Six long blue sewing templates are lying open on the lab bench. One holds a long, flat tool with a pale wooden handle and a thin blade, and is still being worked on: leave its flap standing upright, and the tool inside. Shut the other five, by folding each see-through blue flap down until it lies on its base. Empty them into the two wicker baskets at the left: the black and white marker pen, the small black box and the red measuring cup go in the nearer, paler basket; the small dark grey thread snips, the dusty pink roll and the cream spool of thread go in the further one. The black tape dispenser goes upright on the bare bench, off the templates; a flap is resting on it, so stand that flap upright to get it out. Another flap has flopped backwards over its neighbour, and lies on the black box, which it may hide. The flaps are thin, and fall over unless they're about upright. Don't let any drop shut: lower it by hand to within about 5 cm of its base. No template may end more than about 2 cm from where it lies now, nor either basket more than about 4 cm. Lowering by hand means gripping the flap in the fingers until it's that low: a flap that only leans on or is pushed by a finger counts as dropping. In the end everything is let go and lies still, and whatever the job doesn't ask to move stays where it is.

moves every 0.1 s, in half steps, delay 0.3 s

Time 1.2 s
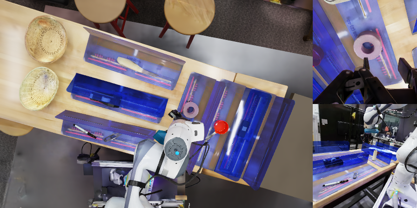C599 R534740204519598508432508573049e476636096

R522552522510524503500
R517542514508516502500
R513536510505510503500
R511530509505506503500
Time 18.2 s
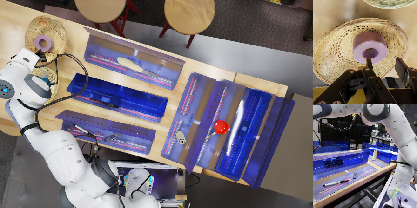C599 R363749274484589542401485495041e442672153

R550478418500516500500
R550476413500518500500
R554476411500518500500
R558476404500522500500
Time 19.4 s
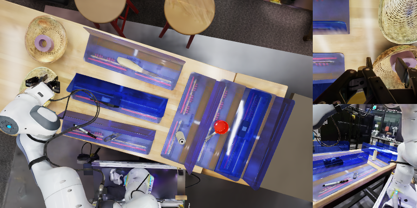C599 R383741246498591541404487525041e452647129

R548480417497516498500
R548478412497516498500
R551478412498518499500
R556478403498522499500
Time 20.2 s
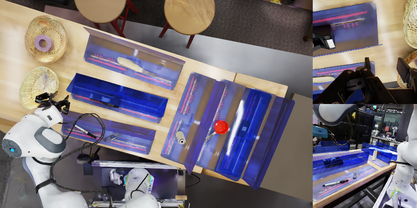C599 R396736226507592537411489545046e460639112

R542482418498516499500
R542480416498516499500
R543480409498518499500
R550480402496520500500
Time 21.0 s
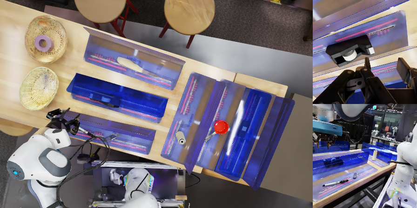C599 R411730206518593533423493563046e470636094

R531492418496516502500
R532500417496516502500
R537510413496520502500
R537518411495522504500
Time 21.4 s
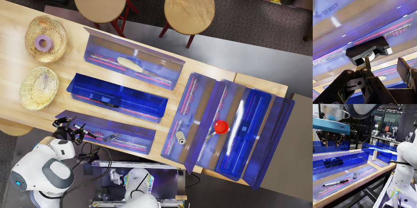C599 R417729197522593530429494570046e474636087

R540530410495524504500
R540540410496526502500
R539544416496524502500
R536556421496524502500
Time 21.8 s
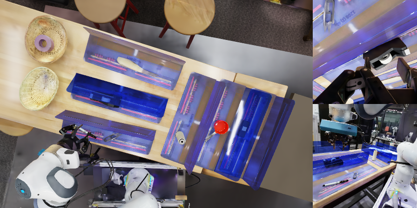C599 R423731187525593526437496578046e478637080

R535566428496524502500
R535574430496526502500
R523556448498518503500
R521558455498518503500
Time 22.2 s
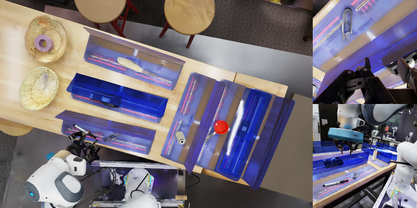C599 R428738177529593520447498585046e480638075

R518562457500518504500
R518566457500518504500
R515560462501516505500
R512554475500510507500
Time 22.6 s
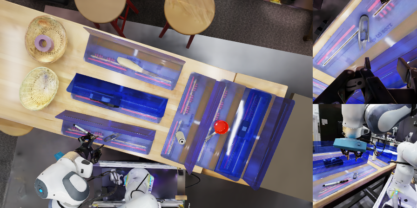C599 R434747170533593515457501590046e480639073

R508548486502506508500
R506544494502504508500
R504538498501502505500
R500534500
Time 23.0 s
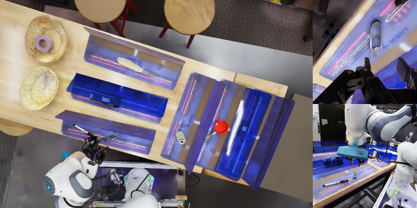C599 R437755165534593512463501593046e479639073

R497530501
R496530502501500505500
R498530503
R500530504
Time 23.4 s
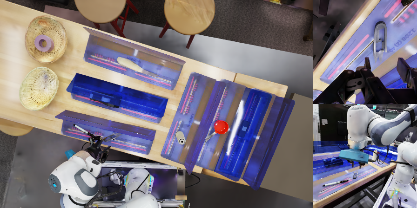C599 R439759165534593512464501593046e479639073

R497524505
R496518507
R494512506
R494510506
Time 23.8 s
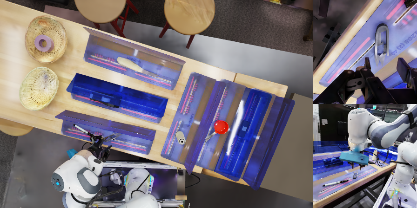C599 R439762164533594511465501594046e478638073

R494510506
R494510506
R495508504
R496506502
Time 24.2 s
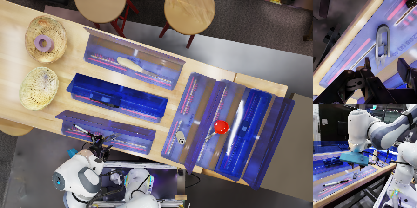C599 R439763165532594512465501594046e477638074

hold
hold
hold
hold
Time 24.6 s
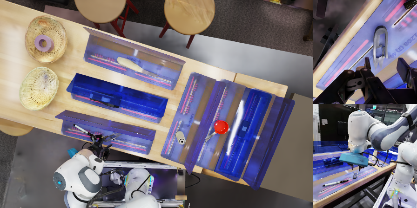C599 R439764165532594513464499593046e476638074

hold
R504516500
R511530502
R515538502498498499500
R517538503
R515532506
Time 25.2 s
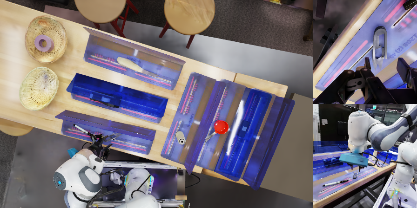C599 R439765165531594513464499593046e476638075

R514526508
R511522509
R511520509
R511520509
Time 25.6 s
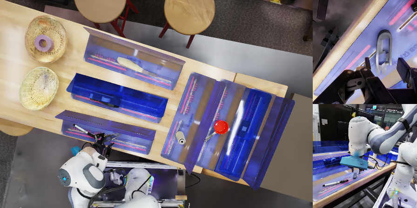C599 R441770165531595511464500593046e474637078

R511520509
R510516506
R509510505
R506504506
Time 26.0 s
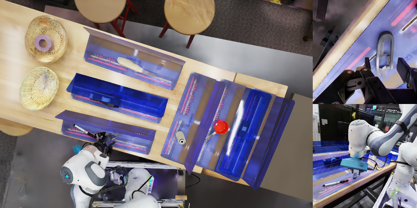C599 R442774166531595511464501593046e472637081

R506502506
R506500506
R504500505
hold
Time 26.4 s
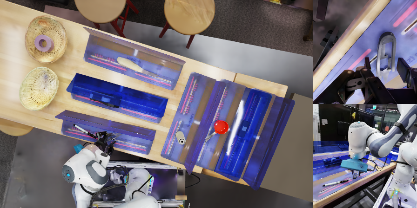C599 R442774166531594511463501593046e471637082

hold
hold
hold
hold
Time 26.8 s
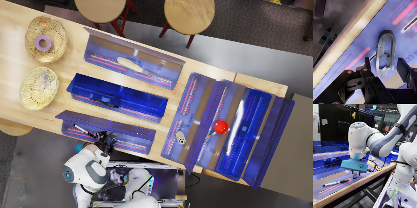C599 R442774166532594513463500593046e471637082

R500500500500498500460
R500500500500498500460
R500500500500498500460
R500500500499498502467
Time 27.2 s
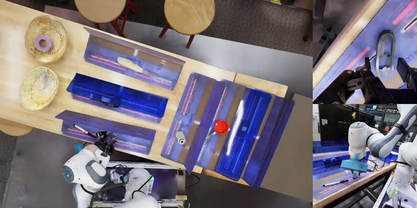C599 R442775167532594513463500593038e471637082

R500500500499500502473
R501500498499500502473
R501500498500500500473
hold
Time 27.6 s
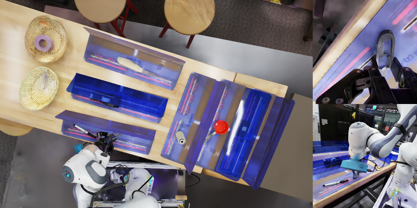C599 R442775167532594513463500593027e472637081

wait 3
R501468498
R500436500
R498394503499496502490
R493358505499494502490
R487334506501490503490
R485324503501488503490
R482322499500486504490
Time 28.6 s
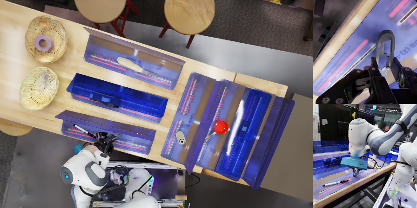C599 R443766168532594514462500592027e475638075

R481324496498486503490
R480330498497486505490
R479334500495486504490
R472352509494484506490
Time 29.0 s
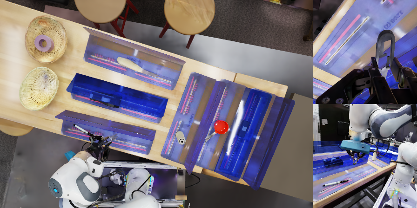C599 R442742172531593519456497590027e481642064

R467366518494482506490
R456396532494478506490
R447418543493476505490
R455450534491482504490
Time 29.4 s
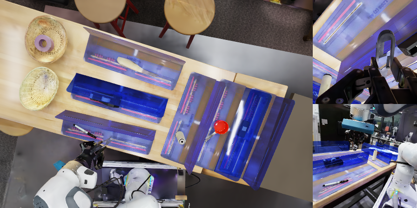C599 R439719176528593524448493585027e484644059

R449474544491480504490
R444490558491478504490
R442496561494476503490
R436504571495474504490
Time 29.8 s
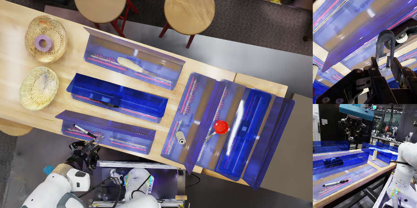C599 R435711181524593527441492580027e483643062

R435510578498474503490
R432514583498472503490
R446508566497478501490
R447510569497478501490
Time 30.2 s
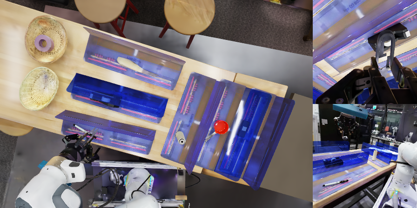C599 R428712190519594530432491573027e480640070

R444510574499476502490
R439512582501474503490
R450510566500480500490
R447512569500478500490
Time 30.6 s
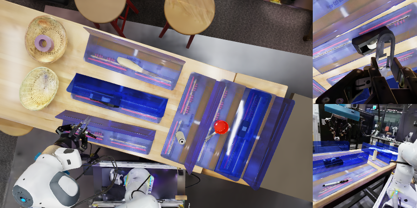C599 R422715200514594532424489565027e477637079

R441512574502476501490
R436514583502472501490
R449510568500478500490
R447514571500478500490
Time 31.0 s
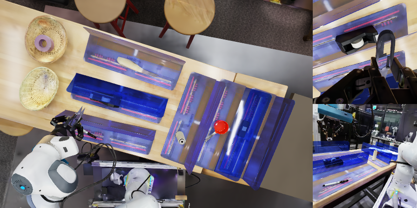C599 R415718210508593535417487554027e473636088

R442514577502476501490
R433516584502474501490
R443514567502480501490
R441516570499478502490
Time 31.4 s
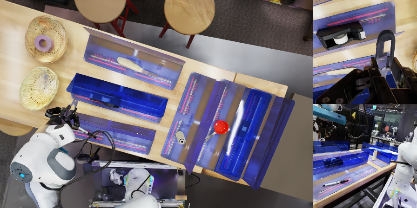C599 R410720219504593537412485546027e470636096

R437516574501476503490
R432518583501474503490
R440514565498480503490
R436518567498478503490
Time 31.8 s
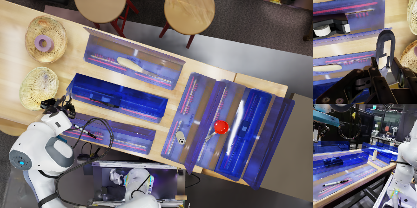C599 R404723228500592539408484536027e466637105

R433518572499476506490
R425520582499474506490
R439516566500480504490
R436520571500478504490
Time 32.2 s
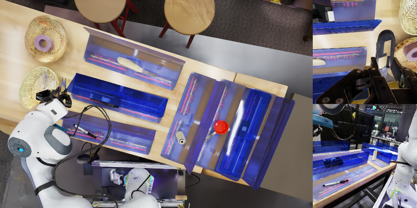C599 R397726239494591540404483524027e462640114

R434520575500476504490
R429522584499474506490
R439518569499480506490
R436520571499478506490
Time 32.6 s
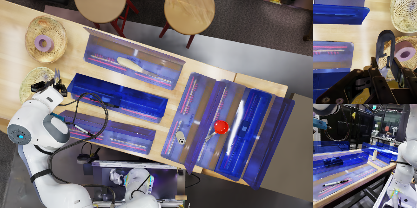C599 R392728247489591541403482515027e458643122

R431520576500476504490
R423520582499472506490
R433518568499478506490
R431522571499478506490
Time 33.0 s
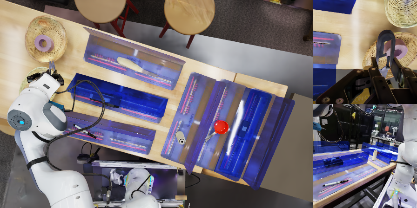C599 R386731256484590540402481504027e455648131

R430524573499476506490
R422524580499472506490
R434520563499478506490
R435532562497480505490
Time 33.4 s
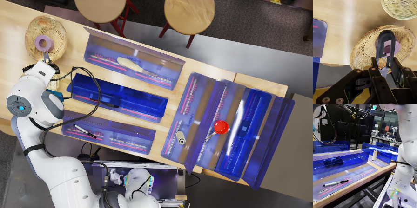C599 R380734266479589540402480493027e452654140

R436542560495482504490
R433548561494482506490
R435564557494486506490
R439578550493490505490
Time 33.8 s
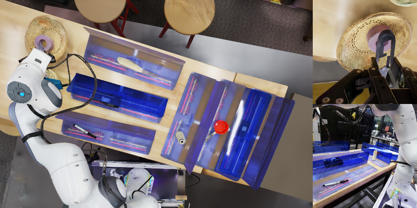C599 R374738276474588540404479483027e449663149

R446582542494492503490
R451566529494494503490
R455556522495496501490
R458546513495496501490
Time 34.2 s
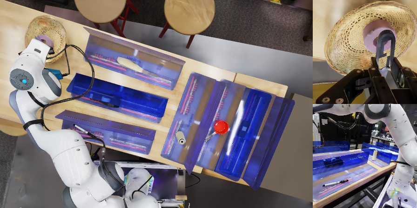C599 R369747284471588538405478479027e446673156

R459540507
R463536504
R468528500
R469524498
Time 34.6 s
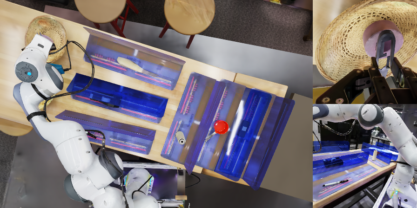C599 R367755288470588538405477479027e444682161

R471522497
R471522495
R472524493
R472526493
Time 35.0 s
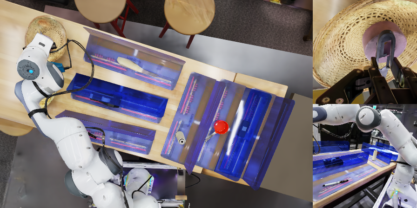C599 R365759289470587538405476479027e443686162

R474520492
R474514492
R477508491
R477506491
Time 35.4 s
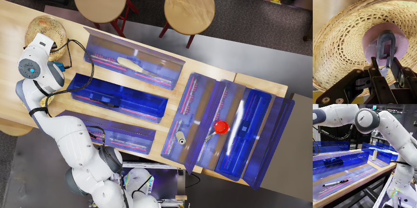C599 R365762289469588537405476479027e442688163

R478506490
R478506490
R480506491
R485504494
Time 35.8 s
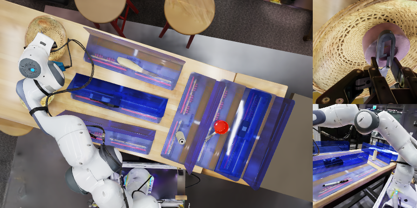C599 R364762290469588537405476478027e441689163

R494502499
hold
R503500502
R504500500
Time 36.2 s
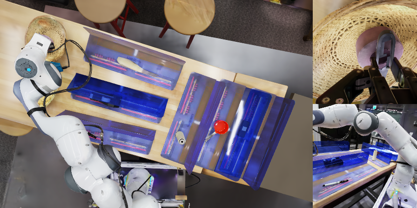C599 R361763288470588535405477477027e440691163

hold
hold
hold
hold
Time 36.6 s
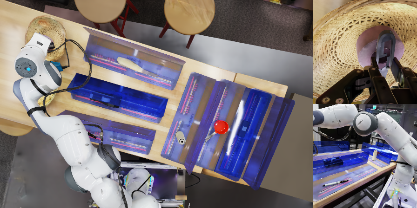C599 R362763289470588535405477478027e440691163

R501500498500500500515
R502500497500500500515
R509470489500500500515
R516440479500500500508
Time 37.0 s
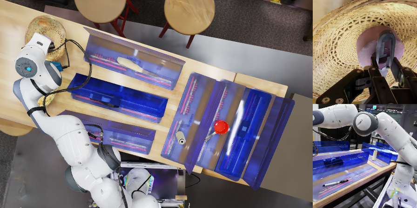C599 R362763289470588535405476478027e440691163

R526410459501496498500
R538390439499494497500
R545404413497488494500
R549426394495484493500
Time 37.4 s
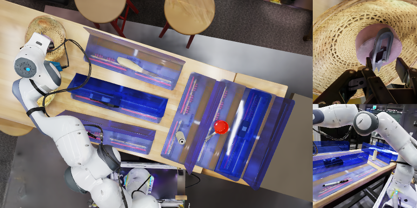C599 R362756288469588537406476477042e442685161

R551450379494482490500
R542474399495486493500
R544484396497488494500
R545490394499486495500
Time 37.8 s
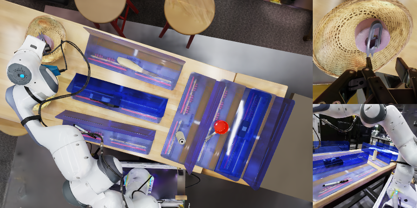C599 R366744281469588535407478471042e445674156

R546492388501484494500
R541490404503488495500
R542488399503488495500
R545486394503486495500
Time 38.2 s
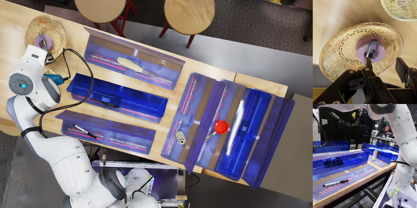C599 R371743268469590530408481465042e450662148

R547486386503484495500
R541486404503486495500
R542484402503488495500
R543484400506486494500
